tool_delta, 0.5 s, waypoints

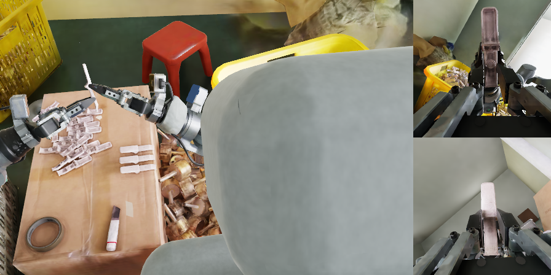R -235 501 537, -85 -53 -2, -37 56 74, 21. L -243 521 518, 82 -17 54, 38 -55 -75, 16. Camera 845, 0 78 63, 100 0 0

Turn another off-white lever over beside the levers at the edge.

R500498502500500500479 L500500501500500500511
